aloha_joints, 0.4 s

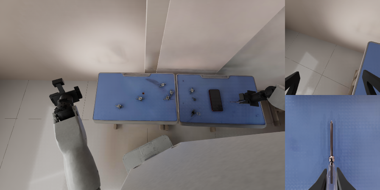R joints 30 -51 -1 51 13 23 44, 143 -717 40, 14 21 -97, 88 -47 3, 14. L joints -5 8 -1 -96 -1 39 1, 606 273 267, 79 6 -60, -4 -99 -14, 89. Torso joints -47. Base. Head -26 70. Camera 180 29 975, 31 -15 -94, -43 -90 0
[-0.083, 0.144, -0.020, -1.683, -0.013, 0.682, 0.011, 0.99, 0.518, -0.890, -0.017, 0.887, 0.221, 0.406, 0.767, 0.16, -0.047, 0.000, 0.000, 0.000, -0.454, 1.226]

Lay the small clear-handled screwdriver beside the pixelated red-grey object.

[-0.083, 0.144, -0.020, -1.683, -0.013, 0.682, 0.011, 0.99, 0.611, -0.832, -0.120, 1.056, 0.098, 0.121, 0.773, 0.08, -0.047, 0.000, 0.000, -0.001, -0.454, 1.226]
